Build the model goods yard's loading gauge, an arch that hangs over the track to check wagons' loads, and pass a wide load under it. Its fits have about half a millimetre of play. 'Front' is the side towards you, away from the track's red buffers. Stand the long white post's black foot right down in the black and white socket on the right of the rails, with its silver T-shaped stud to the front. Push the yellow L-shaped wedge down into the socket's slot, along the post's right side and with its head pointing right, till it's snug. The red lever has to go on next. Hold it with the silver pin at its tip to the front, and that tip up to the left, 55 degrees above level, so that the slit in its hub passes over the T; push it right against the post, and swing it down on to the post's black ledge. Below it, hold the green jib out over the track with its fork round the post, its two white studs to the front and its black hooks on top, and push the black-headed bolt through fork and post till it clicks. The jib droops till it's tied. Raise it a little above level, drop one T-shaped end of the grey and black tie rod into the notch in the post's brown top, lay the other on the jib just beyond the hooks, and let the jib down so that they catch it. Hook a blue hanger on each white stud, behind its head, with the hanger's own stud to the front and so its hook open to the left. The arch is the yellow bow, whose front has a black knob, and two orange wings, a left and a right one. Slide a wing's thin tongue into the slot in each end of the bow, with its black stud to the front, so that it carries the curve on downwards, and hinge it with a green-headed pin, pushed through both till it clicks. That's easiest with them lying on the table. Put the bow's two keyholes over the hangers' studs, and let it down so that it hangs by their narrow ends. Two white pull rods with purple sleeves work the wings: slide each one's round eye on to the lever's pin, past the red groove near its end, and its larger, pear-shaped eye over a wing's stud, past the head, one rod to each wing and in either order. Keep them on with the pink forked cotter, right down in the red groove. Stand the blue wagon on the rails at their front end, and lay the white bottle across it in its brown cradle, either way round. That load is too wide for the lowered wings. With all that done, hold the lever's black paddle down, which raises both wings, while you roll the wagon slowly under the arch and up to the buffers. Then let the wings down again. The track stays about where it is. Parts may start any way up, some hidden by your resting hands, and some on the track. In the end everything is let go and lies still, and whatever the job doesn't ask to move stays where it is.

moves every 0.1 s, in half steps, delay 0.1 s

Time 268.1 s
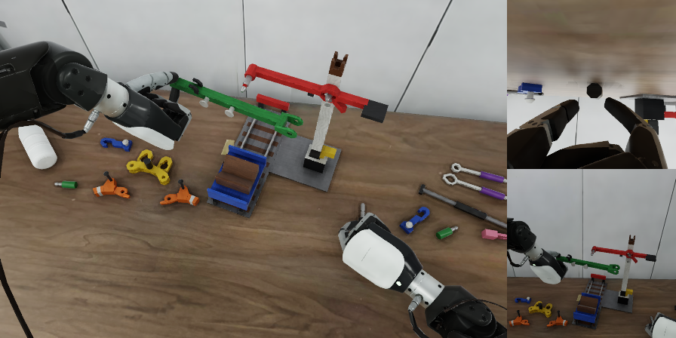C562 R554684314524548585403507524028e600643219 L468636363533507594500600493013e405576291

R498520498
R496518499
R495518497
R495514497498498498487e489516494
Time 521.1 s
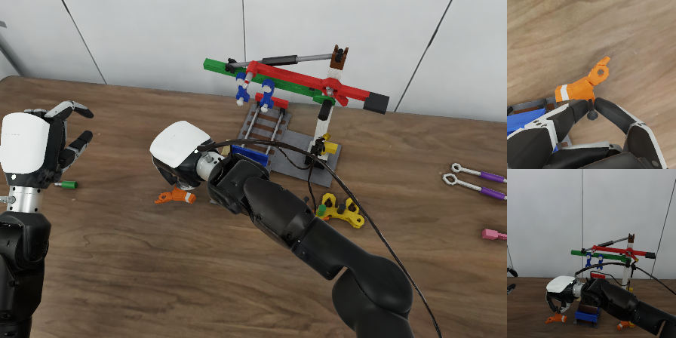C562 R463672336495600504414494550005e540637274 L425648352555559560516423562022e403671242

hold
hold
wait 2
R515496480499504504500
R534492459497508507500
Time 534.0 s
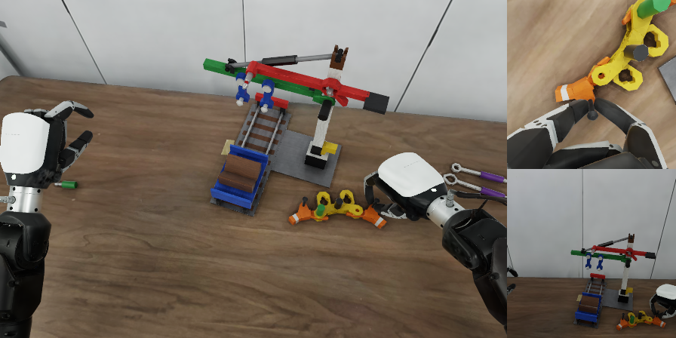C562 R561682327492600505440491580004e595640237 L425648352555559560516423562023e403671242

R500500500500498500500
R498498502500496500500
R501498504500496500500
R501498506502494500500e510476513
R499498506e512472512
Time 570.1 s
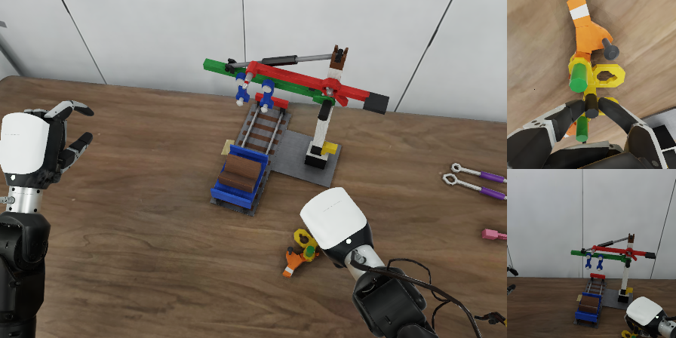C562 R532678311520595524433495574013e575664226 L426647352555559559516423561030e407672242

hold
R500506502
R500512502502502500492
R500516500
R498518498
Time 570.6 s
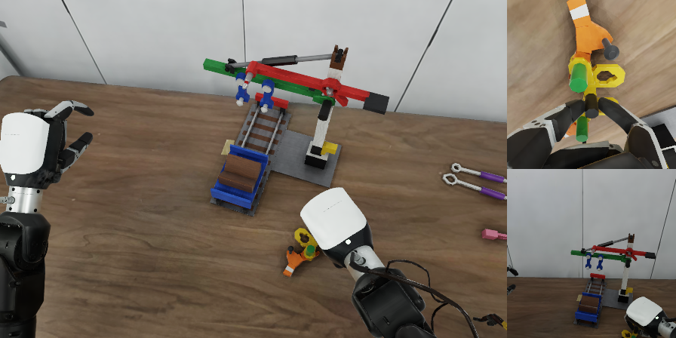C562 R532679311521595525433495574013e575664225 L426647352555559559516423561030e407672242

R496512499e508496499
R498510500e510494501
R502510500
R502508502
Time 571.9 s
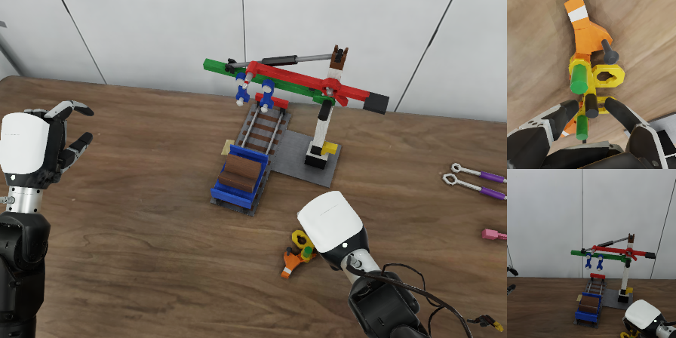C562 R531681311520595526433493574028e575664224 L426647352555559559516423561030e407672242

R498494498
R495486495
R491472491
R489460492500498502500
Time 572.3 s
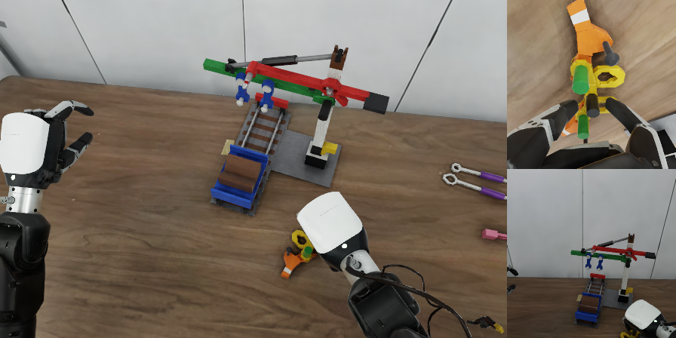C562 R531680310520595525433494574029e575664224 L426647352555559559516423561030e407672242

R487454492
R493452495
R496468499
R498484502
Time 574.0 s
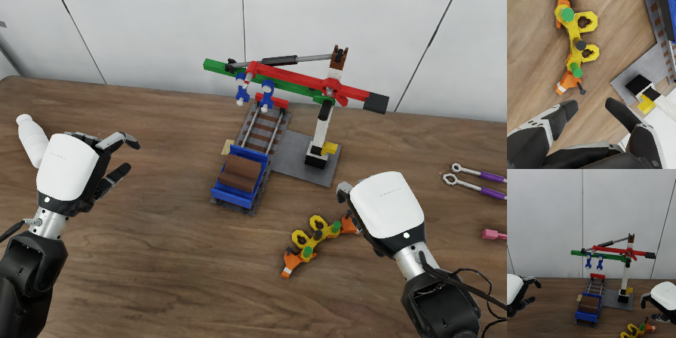C562 R544661316497591542446463576030e582662219 L448651336555571544544430557030e402673236

R547482517512512516500 L562512469496520517500
R545480518512512516500 L566510470498522516500
R545478518515512518500 L569508472499522518500
R543480516512512516500 L565508474498520516500e490486530
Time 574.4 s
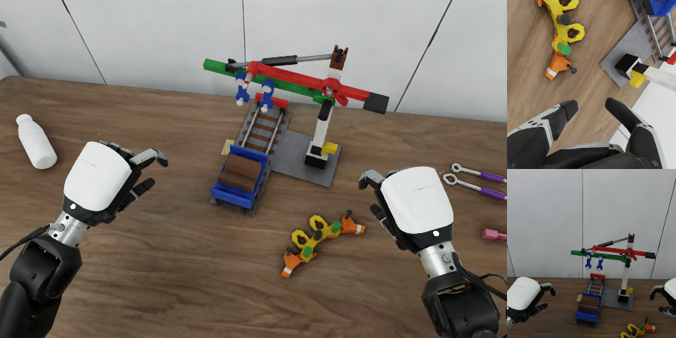C562 R553656319489586551457450575030e582662216 L460654330552578534559438552030e402672238

R541482516512512516500 L567506476498520514500e491484534
R539480519515514518500 L567510476499522518500
R537482519514514516500 L563508477498520516500
R537482517514514516500 L565506476498520516500
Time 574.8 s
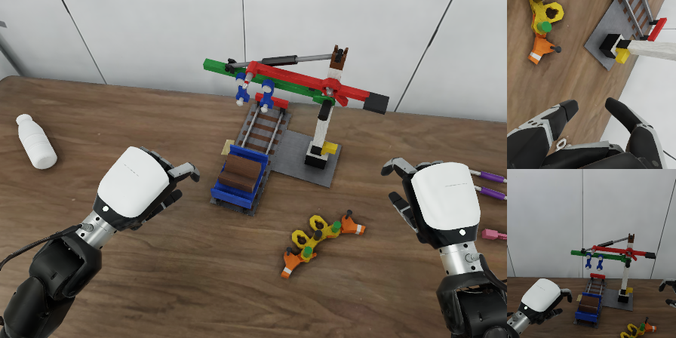C562 R561651323485579560470439573030e580663215 L472657325547585525572447545030e401670244

R539478519514514516500 L571506476498522516500
R539480517514514516500 L571504476500522514500e513484547
R537480517514514514500 L571504476500522514500e515480550
R537480519516516516500 L571508476498522516500
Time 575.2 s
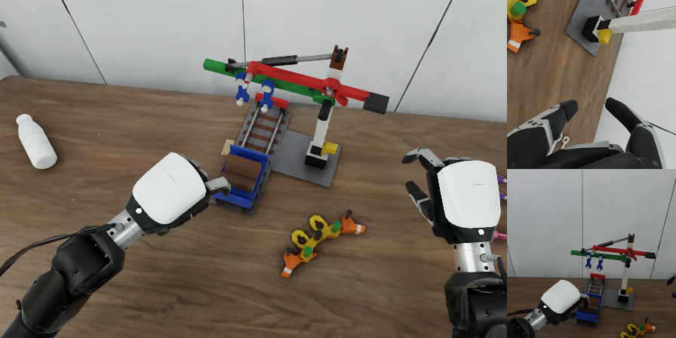C562 R569647326484570569484429568030e577665216 L487660319540590517584457533030e405667252

R533478517516514514500 L566508478498520516500
R529482516512512512500 L570506480498520514500
R524484515512510510500 L577508477496522517500
R520484511511510508500 L572506478496520515500e534472556
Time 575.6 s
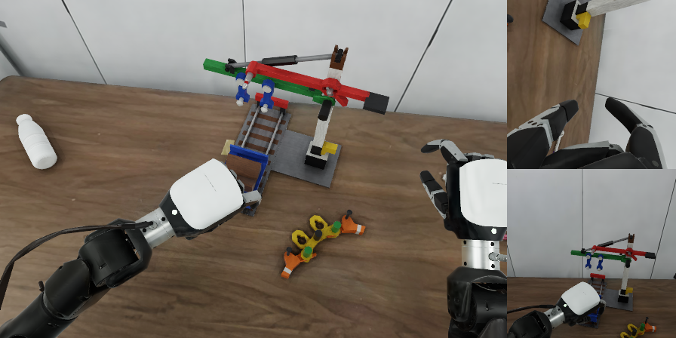C562 R574644328485563576494423563030e574667218 L497663316531594511591467525030e409664259

R511492506505506505500 L574504481498522514500e537464561
R503496504 L575508489498522516500
L570506492498520514500
L574506491498522514500
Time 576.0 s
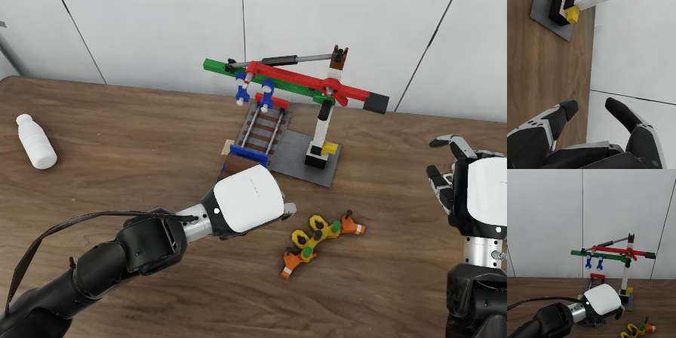C562 R576643329485560578499421561030e573667219 L510665312522597505596477513030e417659270

L576508495496522517500e558446562
L573506500496520517500e553442561
L559508504502516514500
L547510505501514510500
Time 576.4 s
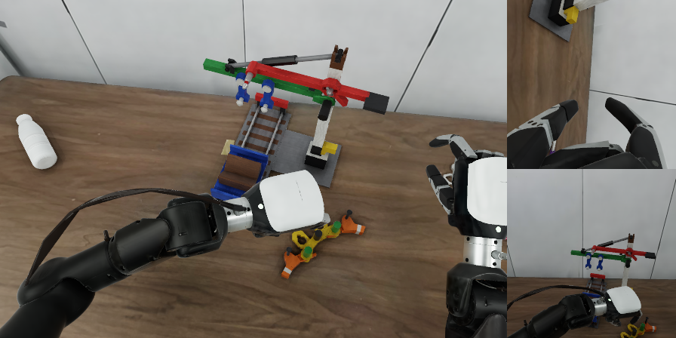C562 R576642329485560579499421561030e573667219 L524668312511599500599489500030e427650279

L538514499499512508500e530464528
L532512497499508506500e522464527
L522506501501506506500
L514508502
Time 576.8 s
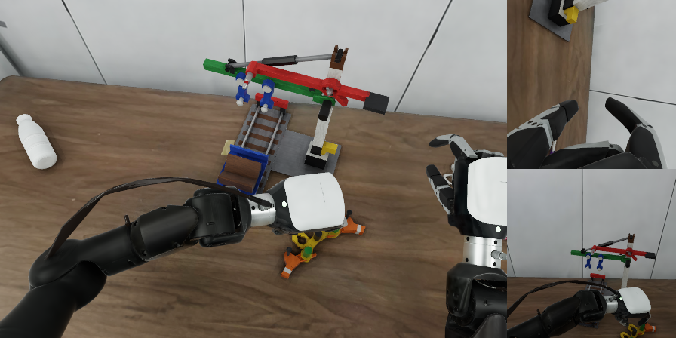C562 R576643329485560579499421561030e572667219 L529671311506600498600494494030e432646283

L512510500
L512514496e503484510
L512514496500504502500e504480514
L508514499
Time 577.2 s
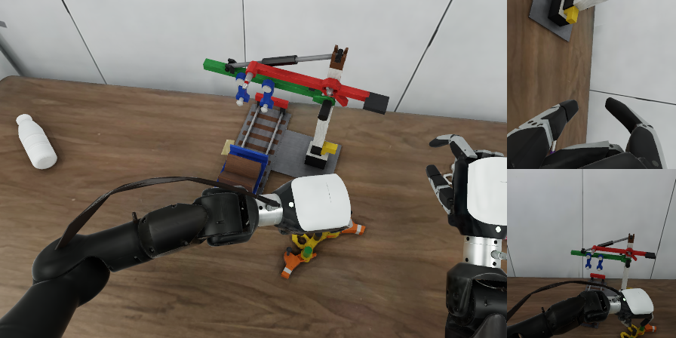C562 R576643329485560579499421561030e572667219 L531673310506600498599494492030e433644285

L503512504
L502506502
Le501490506
Le501490506
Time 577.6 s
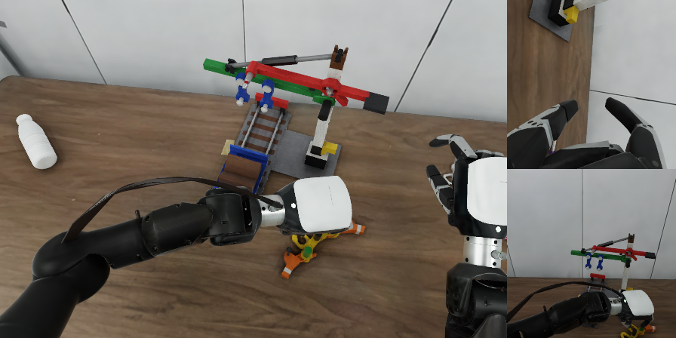C562 R576643329485560579499421561030e572667219 L532675311505600498600495491030e434642286

hold
hold
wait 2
L500510500
L498522500
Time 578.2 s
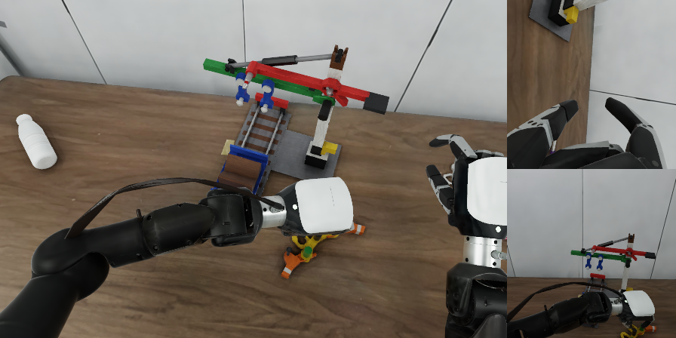C562 R576643329485560579499421561030e572667219 L532675311505600498599495491030e434642286

L496534501498500502500
L496540499
L497536496e500500500
L501530494498500500500e500496502
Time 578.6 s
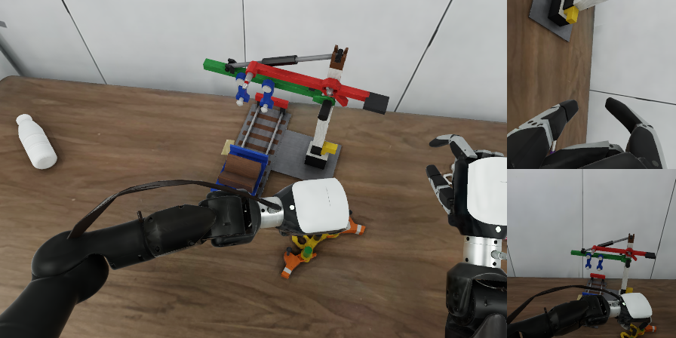C562 R576643329485560579499421561030e572667219 L531680312505600498600495492030e433643285

L501524496
L498518502
L498508502500500500486
L500502500500500500486
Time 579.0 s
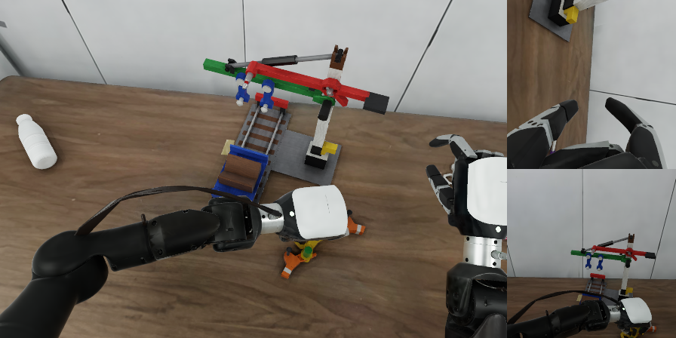C562 R576643329485560579499421561030e572667219 L532684311505600497600495492022e434642286

L500500500500502502481
L500500498500502502486e499488508
L500502498500500500491
L500502498500500500491
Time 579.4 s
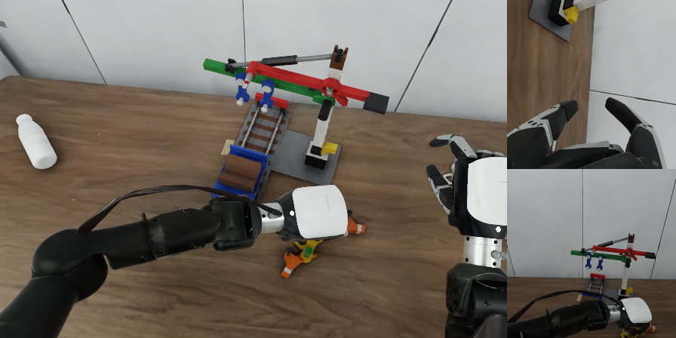C562 R576643329485560579499421561030e572667219 L532684311505600497600495492013e434642286

L498502498500500502491
hold
L500492500
L500484500
L501466496
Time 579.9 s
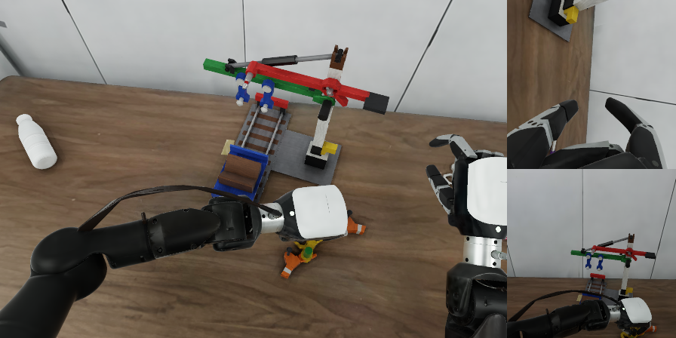C562 R576643329485560579499421561030e572667219 L531684311504600497600496491013e433641286

L501452490
L504442487
L504444487
L505462491
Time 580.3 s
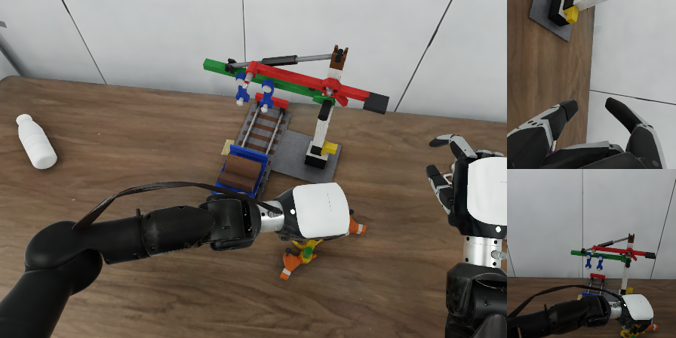C562 R576643329485560579499421561030e572667219 L531677309503600497600497492013e432639288

L504482497
L502494500
L500496500
L500496500
L502496500
L502496500
L502496500
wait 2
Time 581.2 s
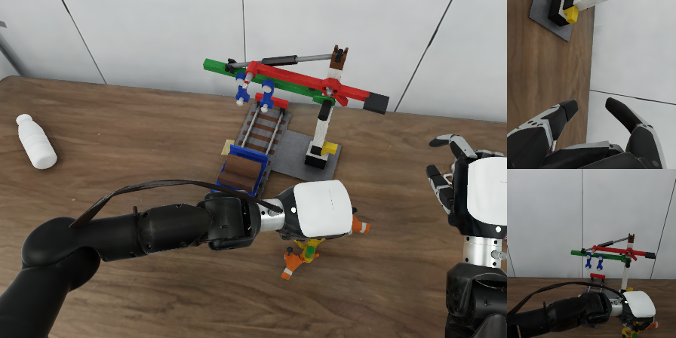C562 R576643329485560579499421561030e572667219 L531674308504600497600496491013e432637289

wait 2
L494482499508504501491
L486462500517508504491
L478440503527514504491
L473426506535516505491
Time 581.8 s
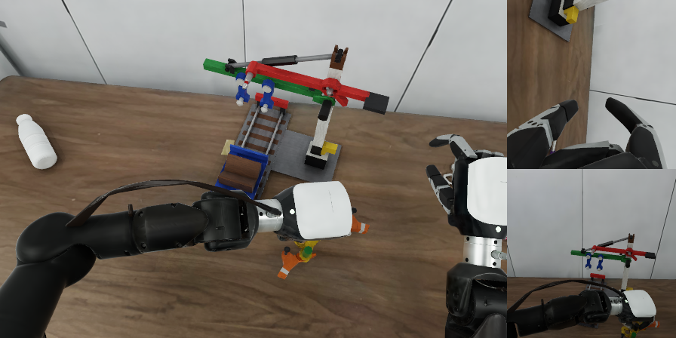C562 R576643329485560579499421561030e572667219 L529668308502600505599498487013e429633291

L469422507537518507491
L468424505539520506491
L467438513539520506491
L468450517538520509491
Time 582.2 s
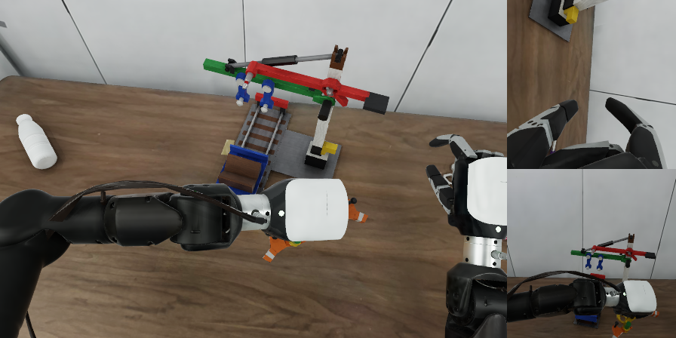C562 R576643329485560579499421561030e572667219 L524653309502596529597506475013e424624294

L465466525538518509491
L468474527537518507491
L466484529536516509491e463444507
L466486529536516509491e464436505
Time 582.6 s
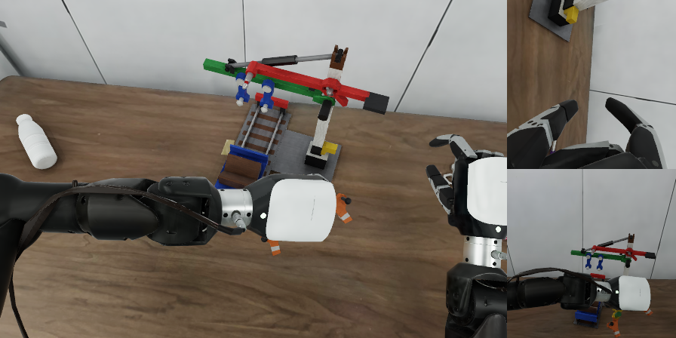C562 R576643329485560579499421561030e572667219 L519648313502587549593516467013e418616295

L464484533538518509491
L464482533538518509491
L462486532536516509491
L464488529534516509491e469448496
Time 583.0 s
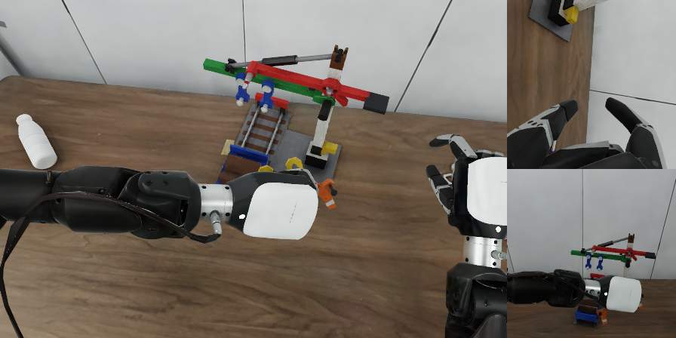C562 R576643329485560579499421561030e572667219 L513644319507569572587531462013e411606296

L464490529534516509491e471442496
L464484533538516509491
L464484533536516509491
L464488533533514507491
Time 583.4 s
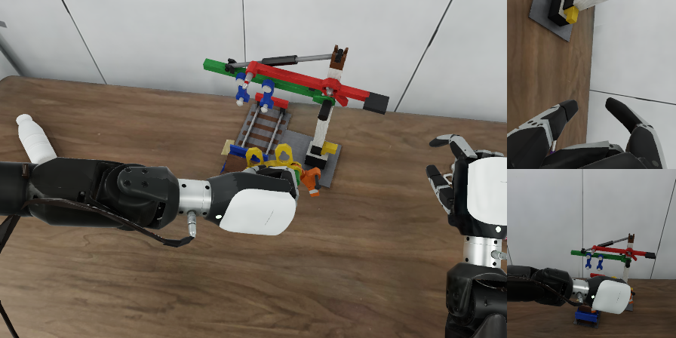C562 R576643329485560579499421561030e572667219 L507641323514551585579545460013e406600295

L463498538533514507491
L462508546535514507491e477486491
L459530552532512510491e481500493
L456546557532512512491
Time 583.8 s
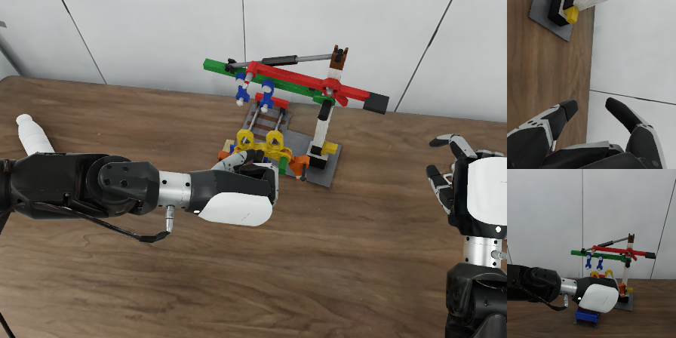C562 R576643329485560579499421561030e572667219 L503640330524528593573558463013e402598293

L466538541517504508491
L471542539515504506491
L479538539523510505491
L481536539519508505491
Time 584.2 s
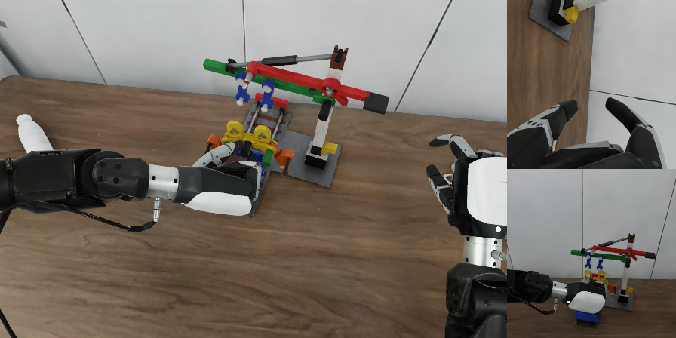C562 R576643329485560579499421561030e572667219 L498645336529516594569565468013e400601293

L487534534511504505491
L494526529508504503491
L497518525508504503491
L495514523508502503491e502532498
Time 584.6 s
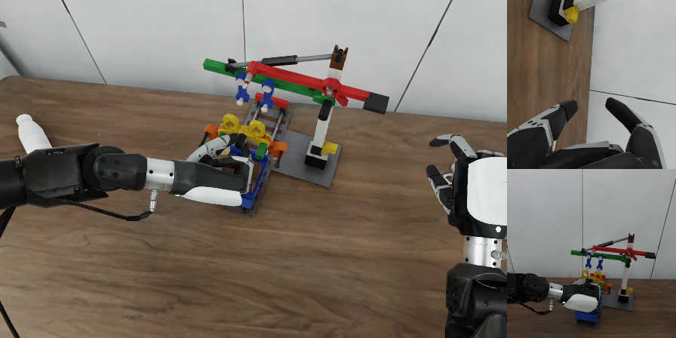C562 R576643329485560579499421561030e572667219 L496650343532509594566569471013e401605293

L496512517507502503491e499532496
L498512516
L500512516
L502510516
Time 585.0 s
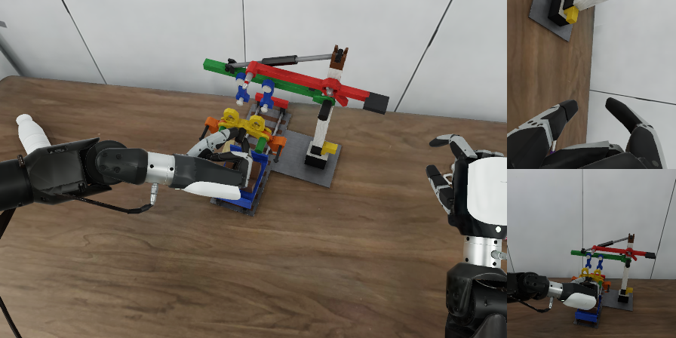C562 R576643329485560579499421561030e572667219 L496651346533506594565571473013e402609292

L504506516
L504504514502502500491e504524497
L501502508e499522496
L499504504
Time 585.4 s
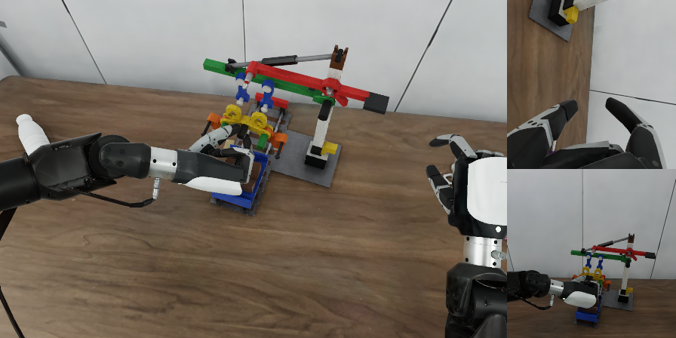C562 R576643329485560579499421561030e572667219 L497651348535504594565571473013e403610293

L496510503
L498510502
L498506502
L500504500
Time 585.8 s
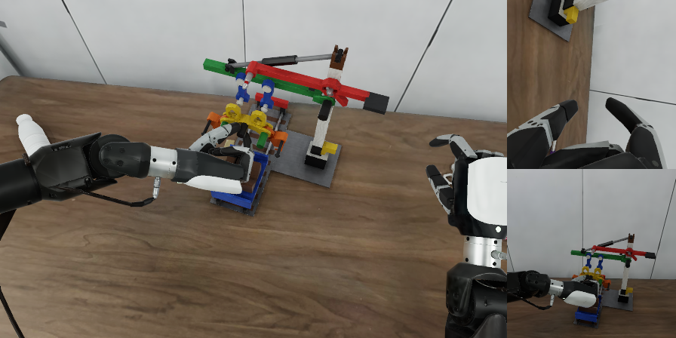C562 R576643329485560579499421561030e572667219 L497651348535504594565571473013e403611292

hold
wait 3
L503500506
L506500511498502498491
L504498512
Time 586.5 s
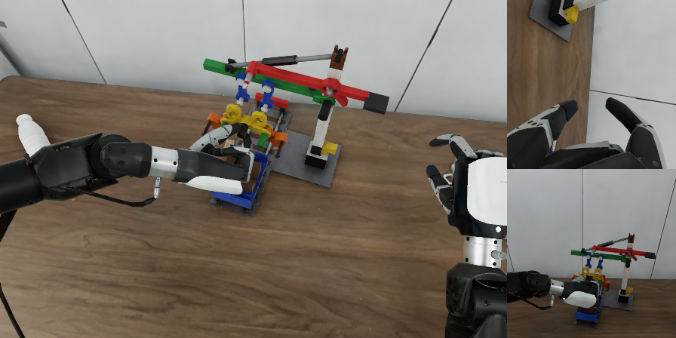C562 R576643329485560579499421561031e572667219 L497652349535505593564571472013e404612293

L504496514495500497491
L506496513495502497491e510518499
L506496511e508522497
L503496508
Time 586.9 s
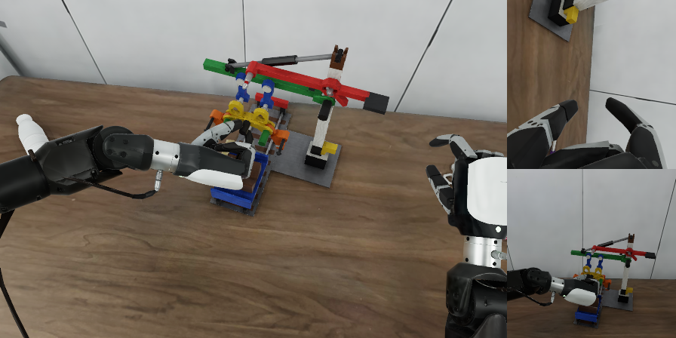C562 R576643329485560579499421561031e572667219 L498651351537506593565570470013e405614293

hold
hold
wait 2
L501500504
L501500508
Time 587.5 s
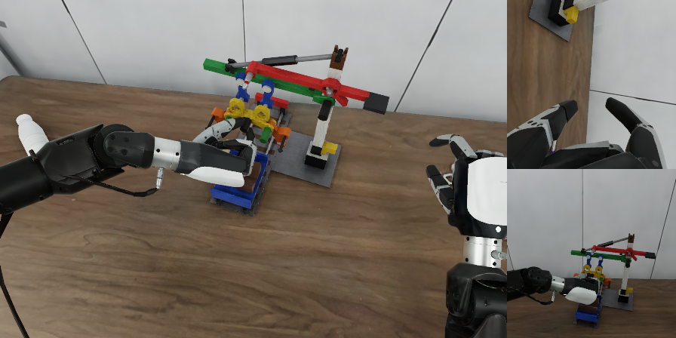C562 R576643329485560579499421561031e572667219 L498651351536506593565569470013e406615293

L504500512
L506498511
L506496511
L505496509e510516499
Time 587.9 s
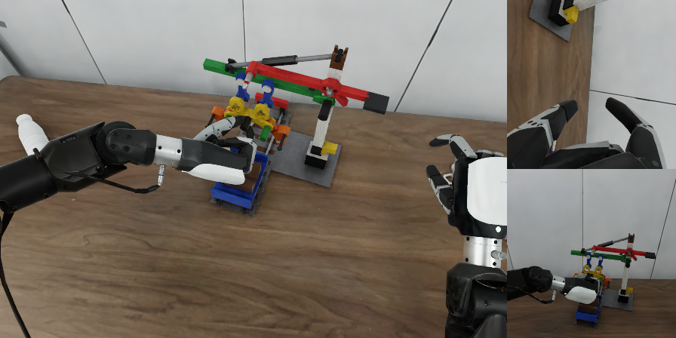C562 R576643329485560579499421561031e572667219 L498653353536507593564570470013e408616293

L506494511e510518499
L506496513
L504500512
L503500510
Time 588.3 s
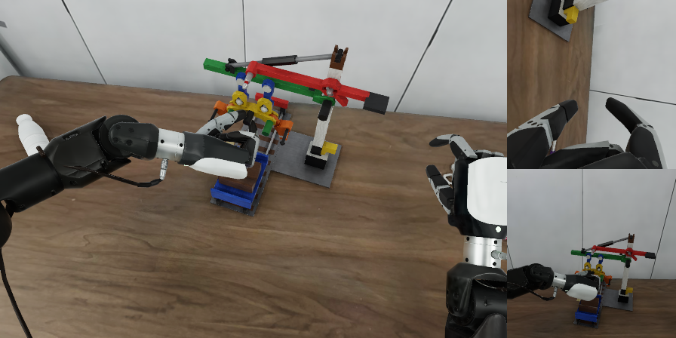C562 R576643329485560579499421561031e572667219 L499652356536507593565570470013e409617293

L503498506
L504496501
L502496500
hold
